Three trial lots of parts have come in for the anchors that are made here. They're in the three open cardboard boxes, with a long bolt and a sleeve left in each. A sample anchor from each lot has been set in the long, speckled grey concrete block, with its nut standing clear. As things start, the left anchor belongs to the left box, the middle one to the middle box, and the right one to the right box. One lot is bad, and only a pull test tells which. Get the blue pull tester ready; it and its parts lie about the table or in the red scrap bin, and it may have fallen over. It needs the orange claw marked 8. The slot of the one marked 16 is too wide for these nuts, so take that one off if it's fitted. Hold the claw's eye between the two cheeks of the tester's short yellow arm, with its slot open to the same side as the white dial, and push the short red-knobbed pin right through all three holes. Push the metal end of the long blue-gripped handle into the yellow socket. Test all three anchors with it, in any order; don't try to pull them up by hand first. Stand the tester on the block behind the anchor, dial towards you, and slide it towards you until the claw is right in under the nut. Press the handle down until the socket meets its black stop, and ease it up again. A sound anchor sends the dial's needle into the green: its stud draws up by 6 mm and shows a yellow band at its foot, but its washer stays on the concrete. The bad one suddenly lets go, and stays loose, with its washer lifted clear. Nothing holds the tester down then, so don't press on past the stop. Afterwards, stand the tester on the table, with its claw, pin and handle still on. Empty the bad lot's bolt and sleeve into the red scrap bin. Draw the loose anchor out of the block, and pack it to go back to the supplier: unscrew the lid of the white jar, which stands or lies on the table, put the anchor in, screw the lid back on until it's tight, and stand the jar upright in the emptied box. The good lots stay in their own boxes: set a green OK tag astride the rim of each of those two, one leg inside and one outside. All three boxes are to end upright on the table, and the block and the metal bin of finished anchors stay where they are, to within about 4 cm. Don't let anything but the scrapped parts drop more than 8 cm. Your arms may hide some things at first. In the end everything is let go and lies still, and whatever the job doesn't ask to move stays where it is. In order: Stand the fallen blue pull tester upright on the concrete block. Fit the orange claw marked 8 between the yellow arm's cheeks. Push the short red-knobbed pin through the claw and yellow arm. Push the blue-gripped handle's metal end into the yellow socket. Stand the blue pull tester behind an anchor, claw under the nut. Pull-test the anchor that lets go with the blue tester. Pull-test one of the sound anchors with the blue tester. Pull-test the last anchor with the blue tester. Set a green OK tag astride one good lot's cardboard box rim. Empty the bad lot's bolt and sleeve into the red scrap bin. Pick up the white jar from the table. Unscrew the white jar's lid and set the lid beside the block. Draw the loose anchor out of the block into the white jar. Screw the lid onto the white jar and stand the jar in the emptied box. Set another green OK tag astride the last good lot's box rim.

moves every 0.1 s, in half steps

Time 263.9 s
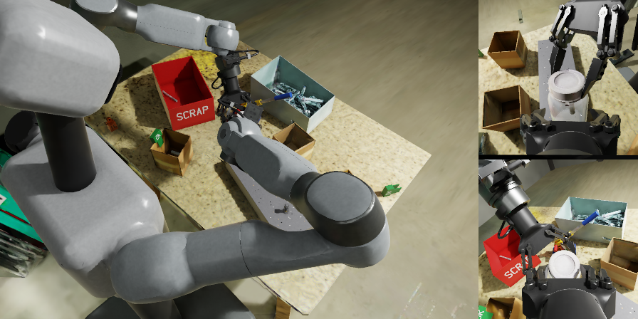C552 R510700446503564577592527474062e546619311 L506717449522587456408504462088e410621465

L502500494
L502498492
L498488499
L496478505
L495472509
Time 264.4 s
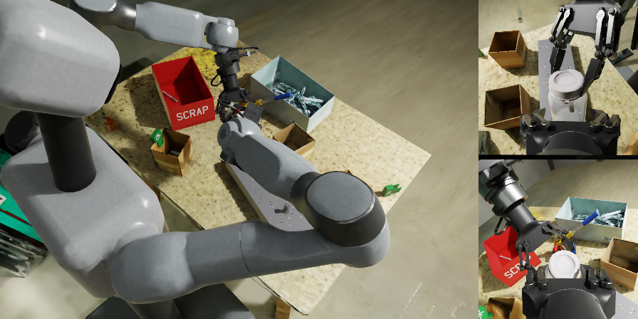C552 R510700446503564577593527474062e546618311 L506715450521587456408503462088e409621464

L496472507
L496472507
L499482502
L499480502
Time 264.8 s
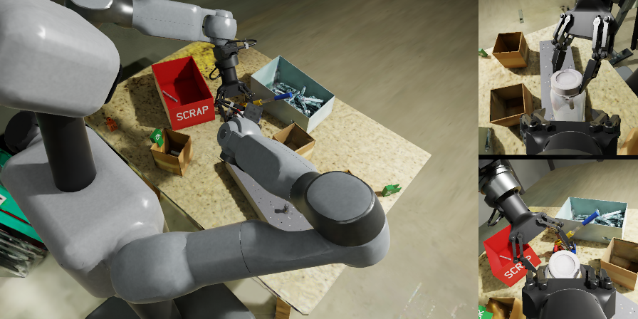C552 R510700446503564577593527474062e546618311 L505711452521587456408504462088e408619464

L495476503
L498470508
L498472508
L496472507e498480491
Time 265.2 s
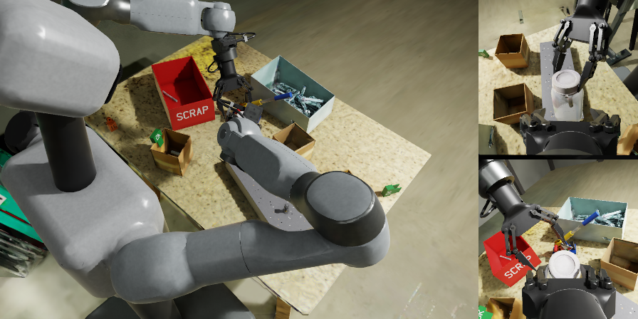C552 R510700446503564577593527474062e546618311 L503706455522587456408504462088e407618464

L498482501e503480490
L501494498
L500500494
L502498494
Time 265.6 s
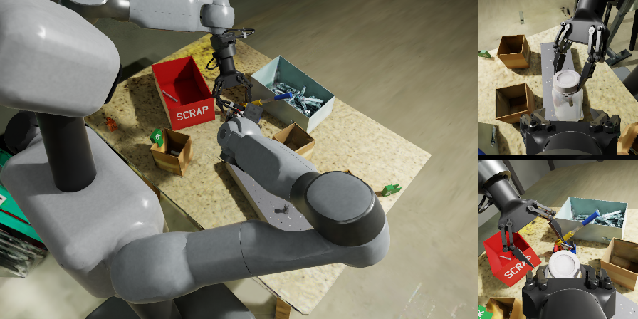C552 R510700446503564577593527474062e546618311 L503704456522587456408504462088e407616463

L502498492
L502498492
L500498492
L500498492
L500498492
L500500492
L500500492
L502500494
L501500496
hold
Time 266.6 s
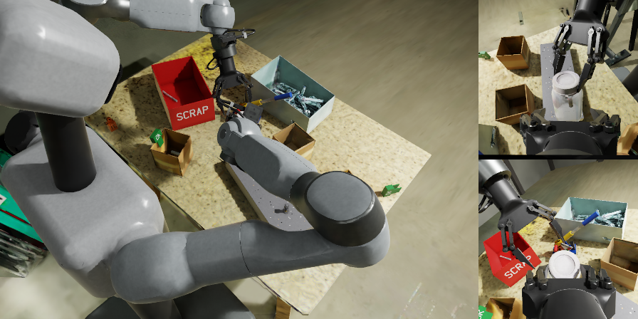C552 R510700446503564577593527474062e546618311 L503704455521587456407504463088e406615462

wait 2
L495500532507500496500e494496500
L481498615525500490500e476484496
L451488712547502486500e457470490
L417468768558504485500e443462487
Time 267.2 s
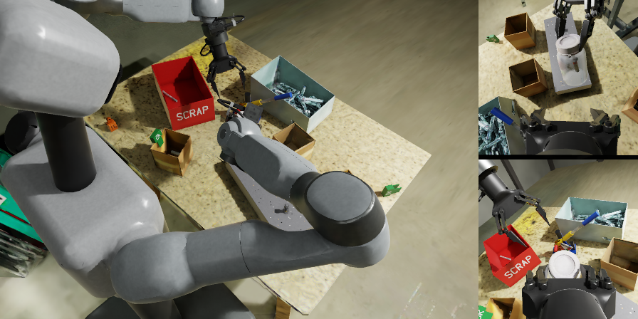C552 R510700446503564577593527474062e546618311 L497704484527593476407519469088e402612461

L388448762556504490500e440462484
L381444710547504496500e446470485
L413458630529504500500e463480490
L462482550510500501500e486492496
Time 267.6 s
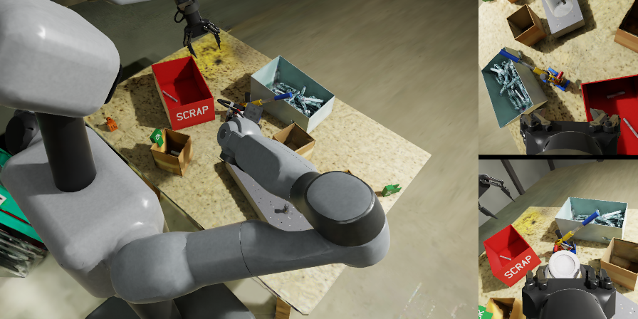C552 R510700446503564577593527474062e546618312 L477695520529596501407529480088e393606459

L493496511
hold
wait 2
R501500504e499498504
R506496516503496497490e498498508
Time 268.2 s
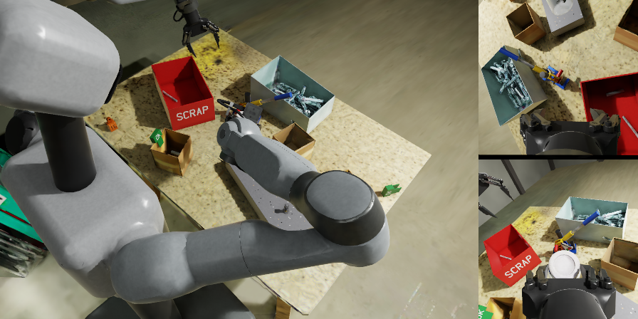C552 R509700446502564577593527475062e546618312 L477695521529596502407529480088e392606459

R513490535505492495490e499496512
R528486551508488494490e497496518
R533486561508484492490e496494524
R541490563507482489490e494492529
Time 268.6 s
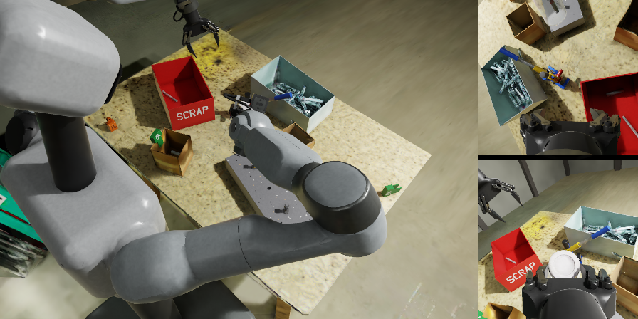C552 R512697457496559581596523488062e545617316 L477695521529596502407529480088e392606459

R545492564506478487490e493492535
R550498561502476486490e491492539
R556504554500476485490e491492541
R560510545496474482490e488492542
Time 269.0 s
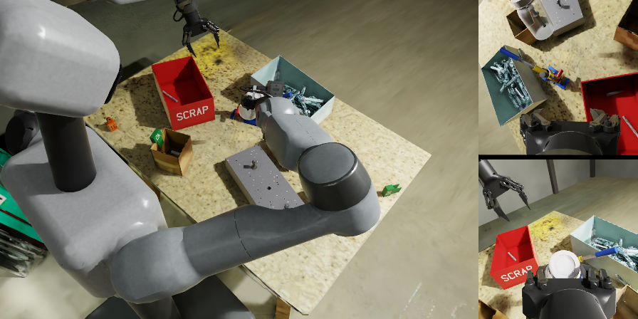C552 R519696468485559580599513509062e543615323 L477695521529596502407529480088e392606459

R568518533491474481490e488492544
R573520522489476480490e486494546
R576522508484476481490e486494544
R580524497480480482490e484496543
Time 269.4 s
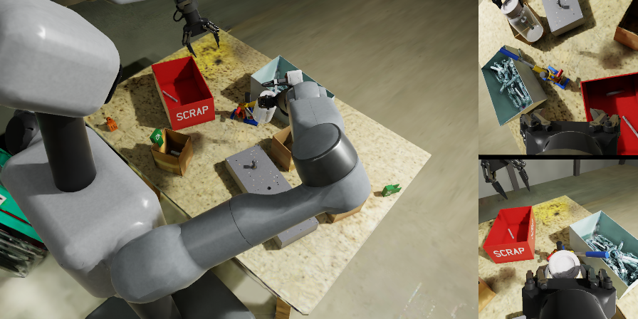C552 R531701470478569569596503528062e540614332 L477695521529596502407529480088e392606459

R583518491480484482490e485496541
R579514482479486484490e483496539
R577510477479490486490e484498537
R571504476478492488490e485498533
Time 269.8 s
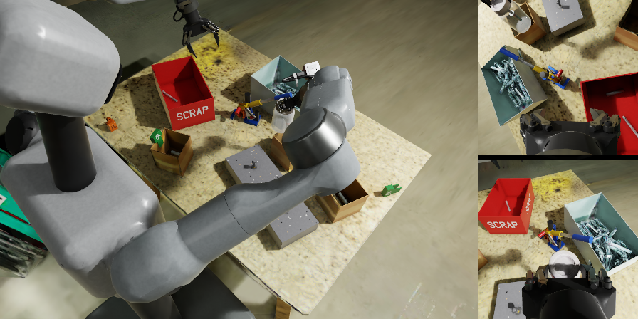C552 R544704465478581554592498539061e537612338 L477695521529596502407529480088e392606459

R562498479482496491490e488500530
R552496483486498492490e489500524
R537496485489500495490e493500517
R525496492495502496490e495502511
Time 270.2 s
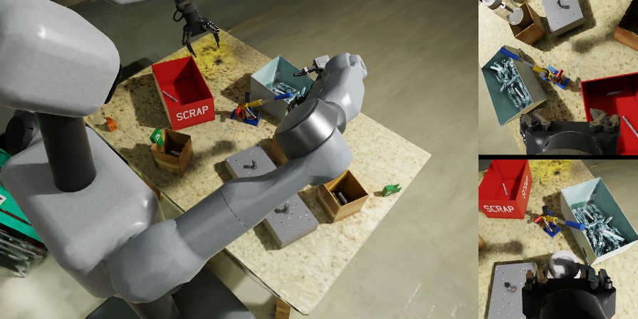C552 R552703461481587546591498542061e535612343 L477695521529596502407529480088e392606459

R513498499e498502506
R508498500
R506498502
R508496502
R508496502
R506498502
R506498502
R506498502
R506498502
R506498502
R506498502
hold
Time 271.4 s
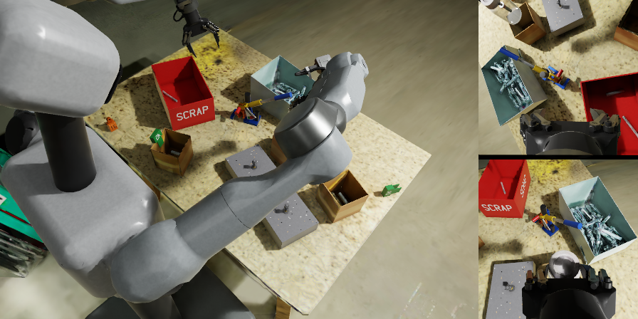C552 R553703461482587546591497541061e535612343 L477695521529596502407529479088e392606459

hold
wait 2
R500512500498500501490
R500524500
R501532498
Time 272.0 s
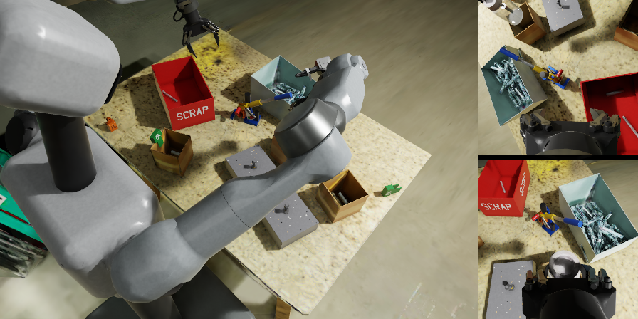C552 R554706461481587545591499541061e535614344 L477695521529596502407529479088e392606459

R501532498
R499526498
R497530497498498501490
R496532499
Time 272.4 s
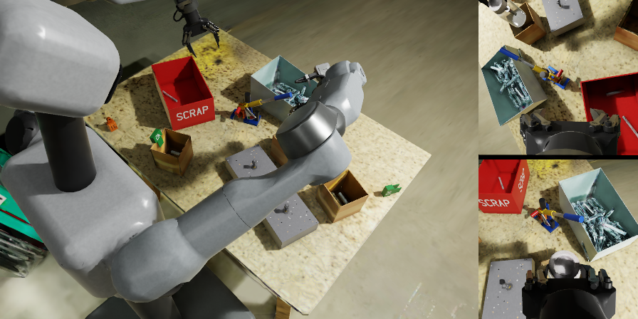C552 R554711461481588544591499541061e536616345 L477695521529596502407529479088e392606459

R500534500
R502530501
R502532499
R500520500
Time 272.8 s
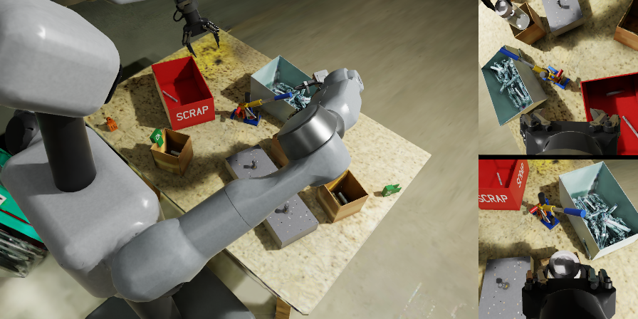C552 R554717461481588544591499541061e537619346 L477695521529596502407529479088e392606459

R501522498
R500526500
R499534498
R499534498
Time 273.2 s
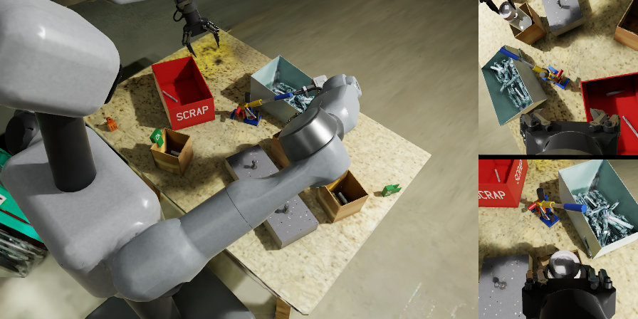C552 R554722461481588544591499541061e538621347 L477695521529596502407529479088e392606459

R499534498
R499522498
R499522498
R500526500
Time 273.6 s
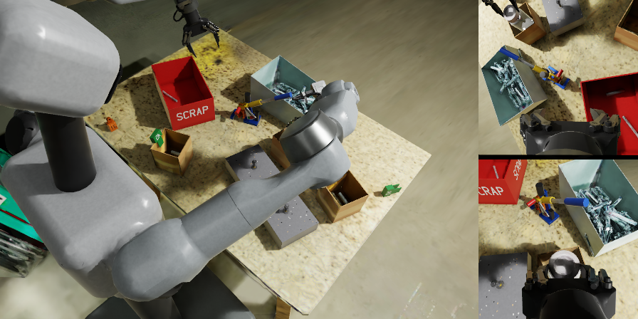C552 R554726461481588544591499541061e538623348 L477695521529596502407529479088e392606459

R498532499
R501532498
R502532501e511524499
R502520501e509520496
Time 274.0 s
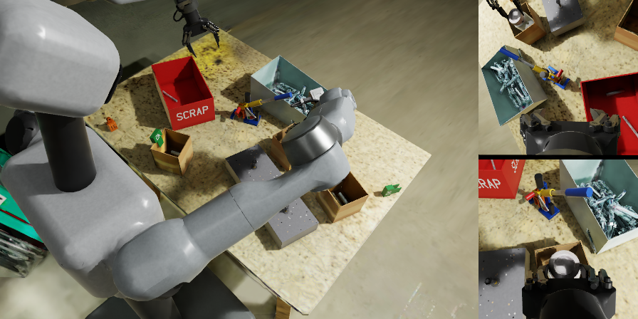C552 R553733461481588543591499542061e539627348 L477695521529596502407529479088e392606459

R499518502
R501522502
R502526501
R500514500500500500514
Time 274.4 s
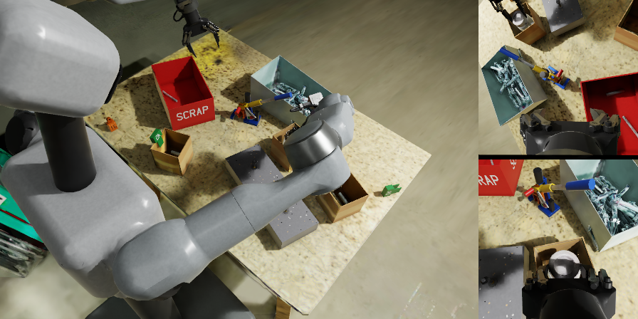C552 R553737461480588544591500542062e540630349 L477695521529596502407529479088e392606459

R501502502502500501514
R501500502502500501512
hold
hold
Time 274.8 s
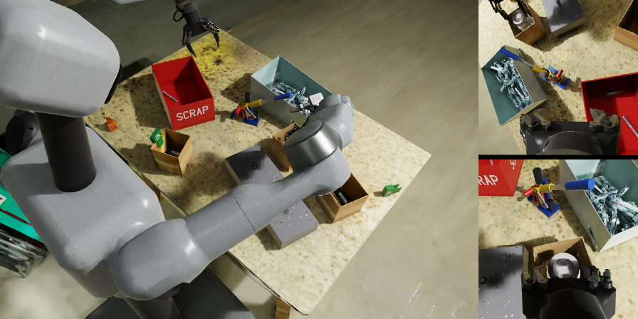C552 R554737461480588544591500542074e540630349 L477695521529596502407529479088e392606459

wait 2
R502488499
R503476497
R503468497
R499476496
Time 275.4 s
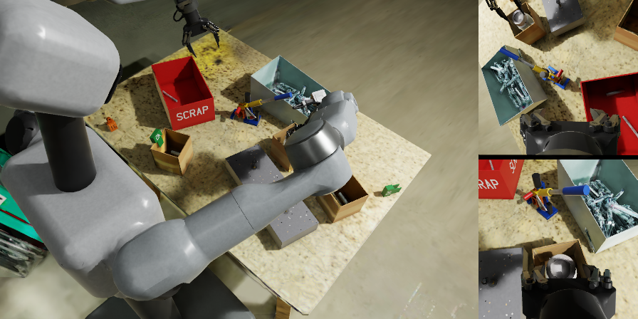C552 R555733461481587545591499541074e540628347 L477695521529596502407529479088e392606459

R500478494
R502476492
R506472491
R508476492
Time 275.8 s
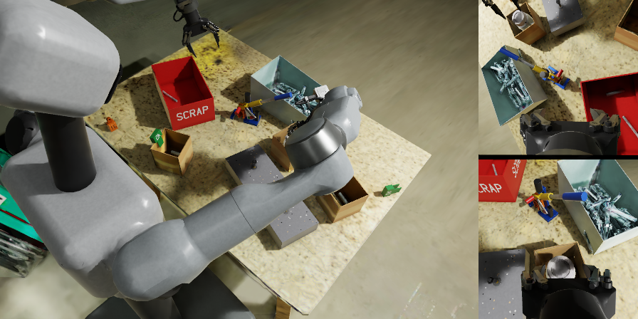C552 R556728460480587545591500542074e540626346 L477695521529596502407529479088e392606459

R513478491499500498461
R517478490499500498461
R519476491500500500472
R523476490500500500491
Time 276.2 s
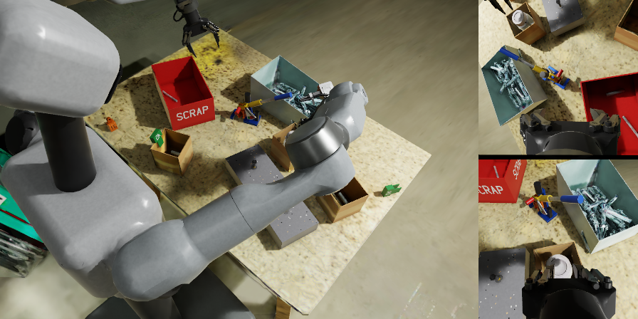C552 R558724458480587544591500542037e540624345 L477695521529596502407529479088e392606459

R521482491
R511488497
R503496497
hold
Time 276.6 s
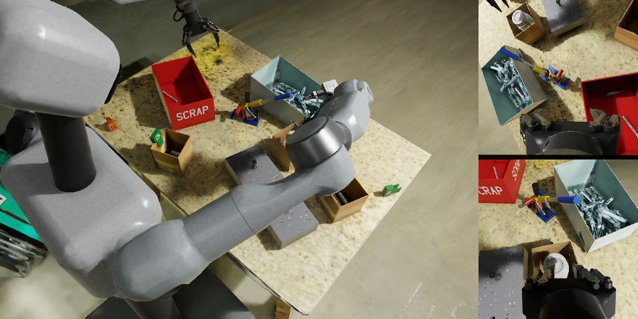C552 R560722458480587545591499542036e540624344 L477695521529596502407529479088e392606459

hold
hold
hold
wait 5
R504502499499500498500e499500502
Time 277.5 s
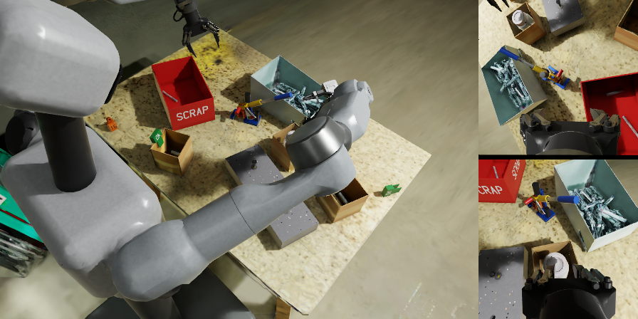C552 R560722457481588544591499542036e540623344 L477695521529596502407529479088e392606459

R518510495498498491500e499500502
R536518489498494483500e499502502
R553526481496490476500e501504502
R567532475495486472500e501504502
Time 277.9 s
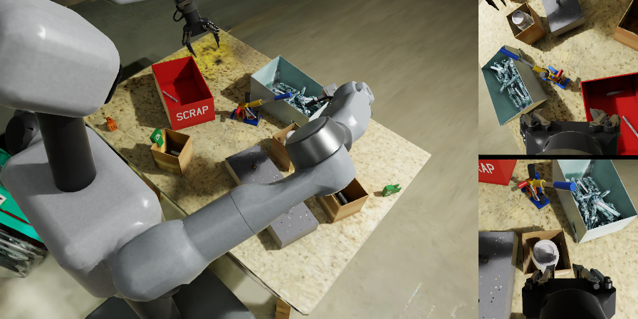C552 R568726454490591541587487548036e540623344 L477695521529596502407529479088e392606459

R581534470495484465500e501506502
R594534465492480461500e502508501
R595530464491474458500e504510501
R602530461489472456500e503510503
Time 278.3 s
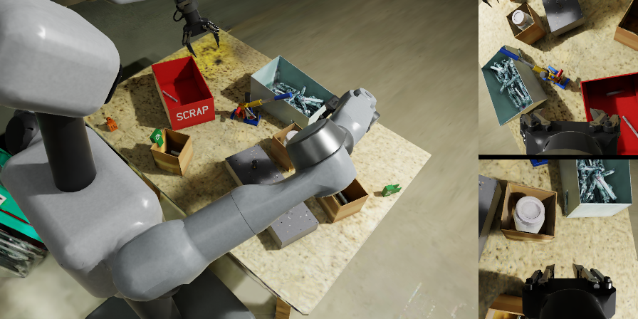C552 R587732447511593536569467564036e541625344 L477695521529596502407529479088e392606459

R600524459487470457500e503510503
R596520460484466458500e503510503
R592516461484464458500e503510503
R586516459481462462500e504510501
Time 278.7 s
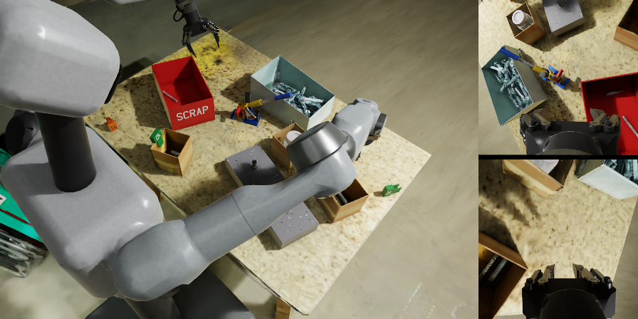C552 R605736439531590531537458583036e541626344 L477695521529596502407529479088e392606459

R574518456476460465500e503512503
R567516458475460468500e503510503
R559514458474462472500e502510501
R555514457476464475500e502508501
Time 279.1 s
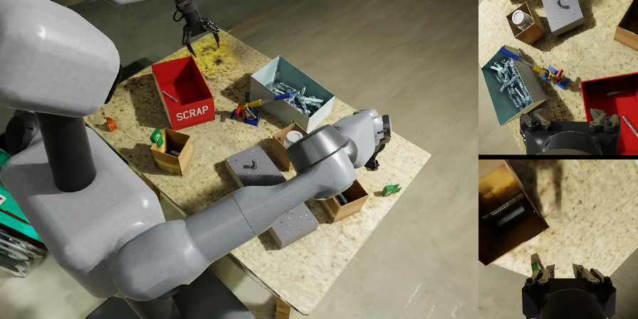C552 R617740430543587526500471596036e542628345 L477695521529596502407529479088e392606459

R544516458475466479500e502508501
R539514455474470482500e502508501
R533512463477472485500e502508501
R530510465480478488500e502506501
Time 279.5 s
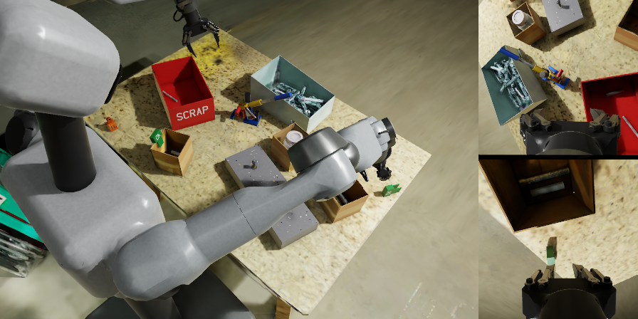C552 R624743421548585521476490596036e542629345 L477695521529596502407529479088e392606459

R523510469484484491500e502506501
R518506478487488494500e502504501
R511504489493492496500e499504502
R507500498e500502500
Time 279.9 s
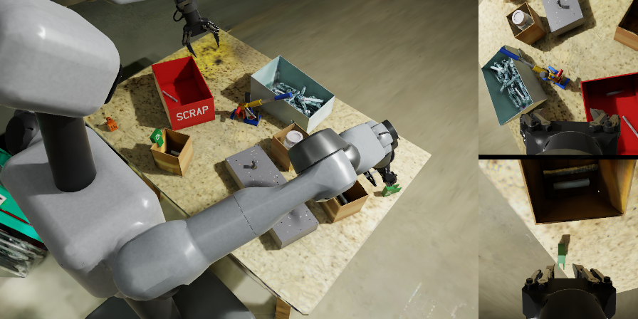C552 R627744416550585518468499595036e542629345 L477695521529596502407529479088e392606459

hold
hold
hold
hold
hold
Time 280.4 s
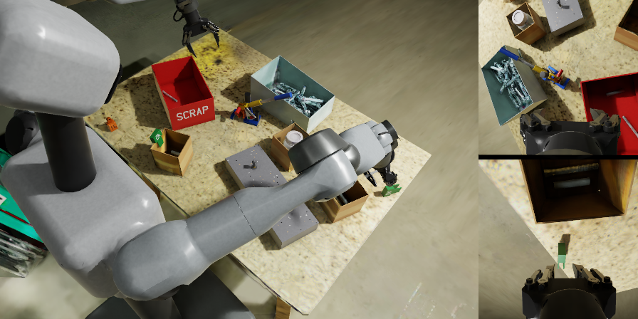C552 R627744416550585518468499595036e542630345 L477695521529596502407529479088e392606459

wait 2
R502512501500502500500
R502524499500504500500
R504532499500506500500
R506530502
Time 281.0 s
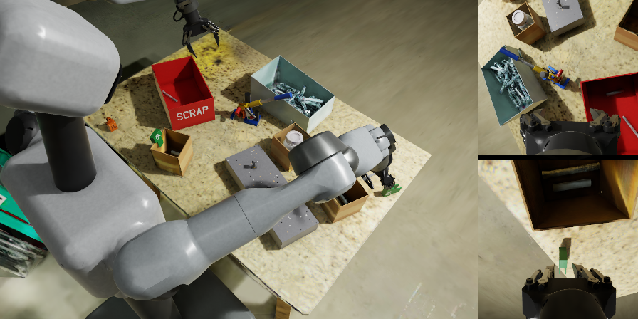C552 R627749416550585516470499595036e542633346 L477695521529596502407529479088e392606459

R509528505
R511526505502502501500
R513526506
R513526506
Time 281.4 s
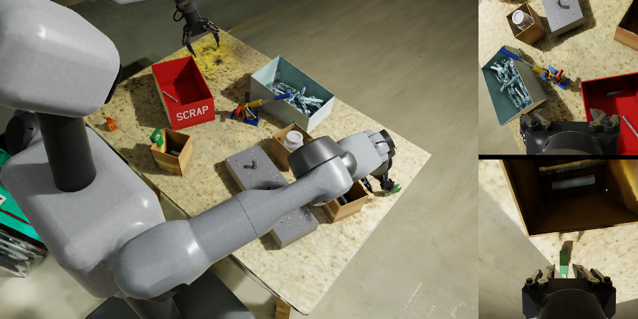C552 R629755416550585516471499596036e543638348 L477695521529596502407529479088e392606459

R515526506
R512520508
R512518508
R512518508
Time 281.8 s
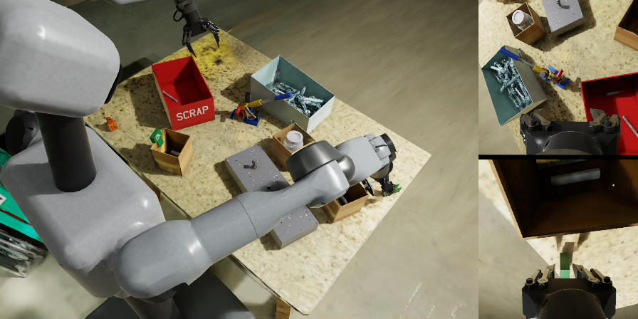C552 R632759417550585516471499596036e543643350 L477695521529596502407529479088e392606459

R512518508
R509514506
R505504505500502500463
R501498504500502500463
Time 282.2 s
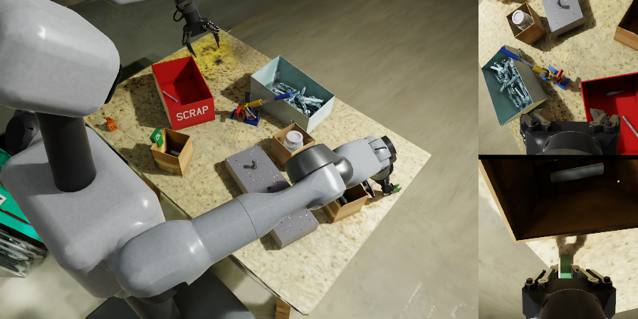C552 R633762417550585515472499596021e543647351 L477695521529596502407529479088e392606459

R503496505500500500476
R503498503502500501483
R503498503502500499483
R503498503501500498483
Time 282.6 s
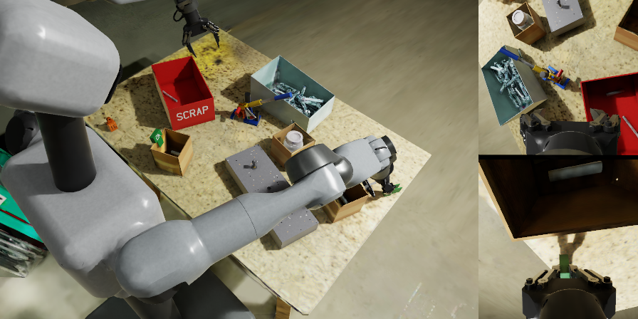C552 R633762417550585516472499596018e543647351 L477695521529596502407529479088e392606459

R499486502
R499474502
R501464502e506480485
R502466499e507480483
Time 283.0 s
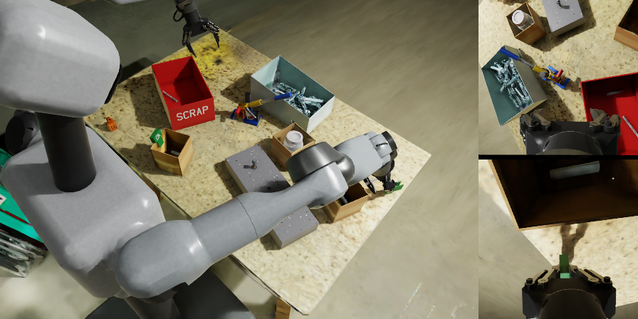C552 R633757418551585515471500596018e543644350 L477695521529596502407529479088e392606459

R499468502
R502470501
R501480502
R500492500
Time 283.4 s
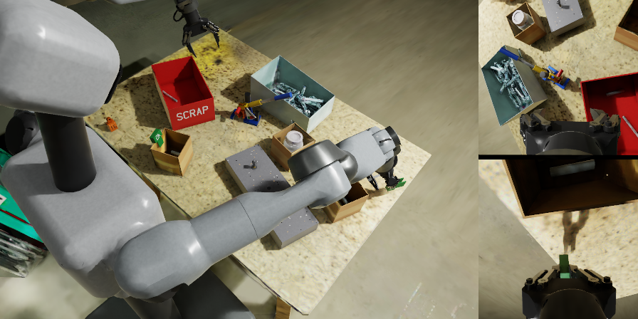C552 R633753418551585516472499596018e543641348 L477695521529596502407529479088e392606459

hold
hold
R502496501
R501496502
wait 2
R500496500503504503490e501500496
R500494494511514507490e506498485
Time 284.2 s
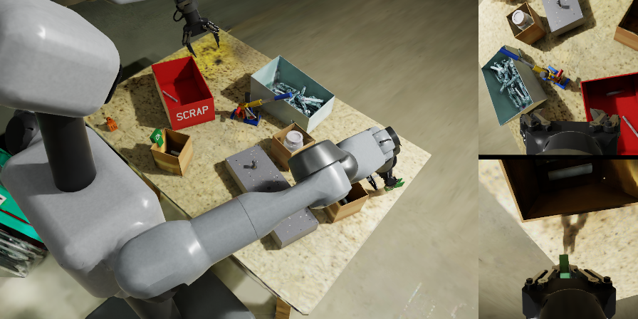C552 R632753418549586516474497597018e544641347 L477695521529596502407529479088e392606459

R502488486520526512490e512494470
R496482478526538519490e518490455
R486480475530546527490e522490444
R477472479534552534490e522490433
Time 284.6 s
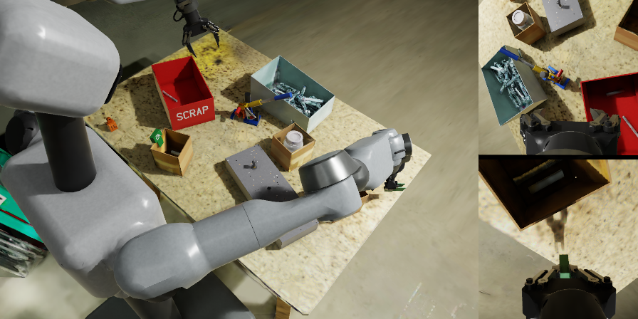C552 R630749414540590519505477597018e547640338 L477695521529596502407529479088e392606459

R465464482537554541490e522490425
R455452492539554546490e520490418
R446440500541552548490e516490417
R438428508540546552490e512492418
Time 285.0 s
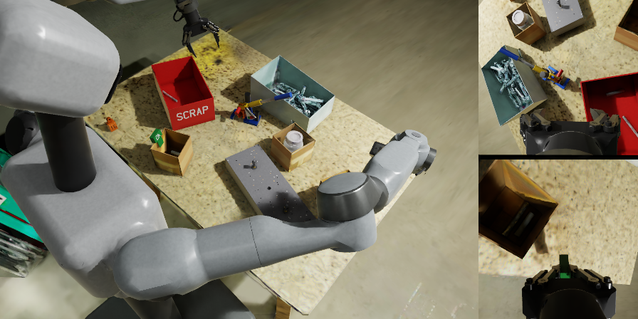C552 R619739414518593533551463577018e551638324 L477695521529596502407529479088e392606459

R436416514536536551490e508496424
R443410518533528546490e506498433
R449412519531522539490e503498443
R463428513523514529490e502498455
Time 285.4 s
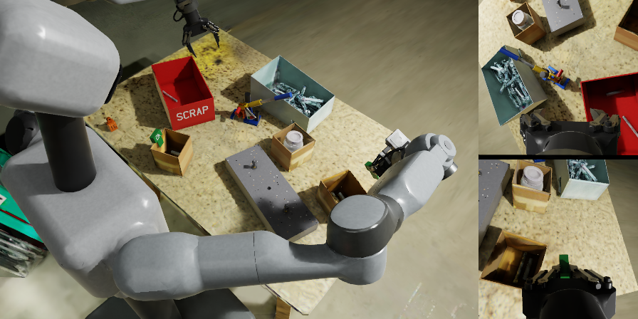C552 R608722418497586552576468557018e552637312 L477695521529596502407529479088e392606459

R478454504514508518490e501500473
R493480502505504505490e499500487
R498496501
hold
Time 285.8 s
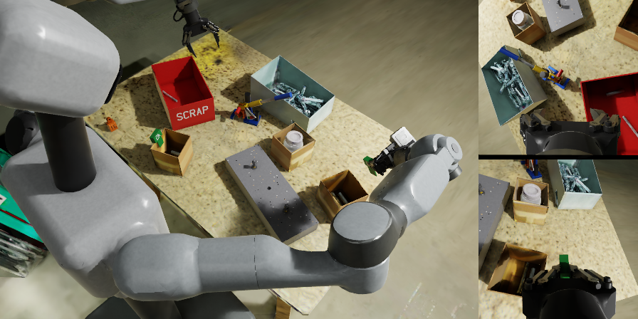C552 R606718418494583555578470554018e552637308 L477695521529596502407529479088e392606459

hold
hold
R488504492504500507490e500504485
R452514472513502522490e500510452
R410524449522506541490e495520410
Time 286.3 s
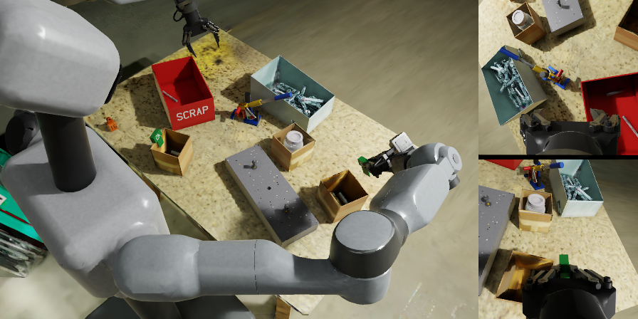C552 R598718416485578561582475552018e551639302 L477695521529596502407529479088e392606459

R388522430527512553490e488528383
R388508430530516556490e480532376
R402494442528514549490e475530392
R438492460518510532490e481520426
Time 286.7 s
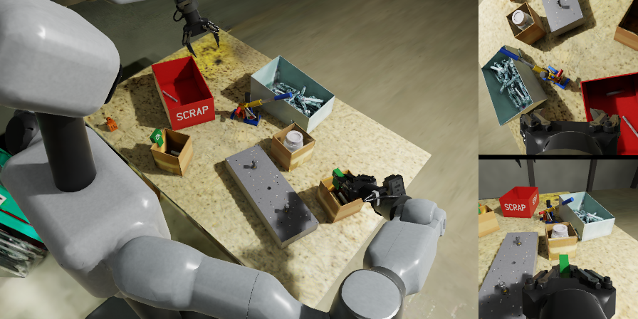C552 R578718405467555577591497541018e548644282 L477695521529596502407529479088e392606459

R474498481507506512490e489508466
R494502492
hold
hold
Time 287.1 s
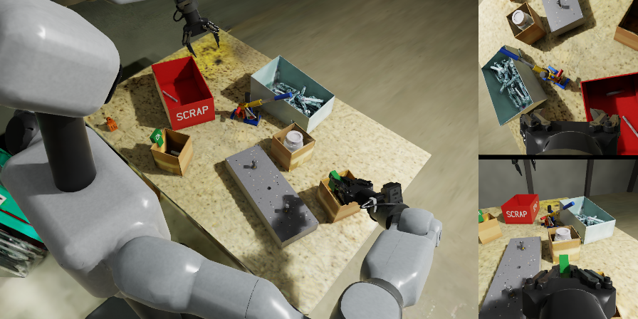C552 R576717404467553578592499539018e547645279 L477695521529596502407529479088e392606459

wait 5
R500512500
R500524500
R499534498
R503534497
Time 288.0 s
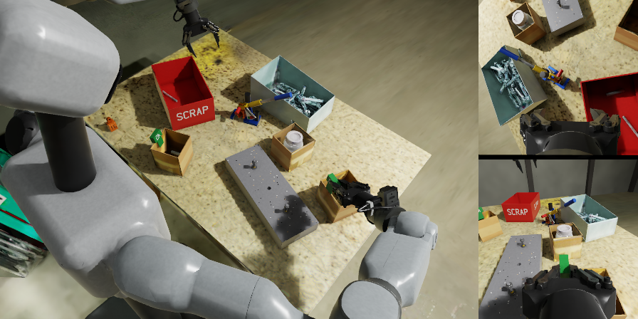C552 R575722404467552578592499540018e548646280 L477695521529596502407529479088e392606459

R504522499
R506524500
R506526500
R505532497
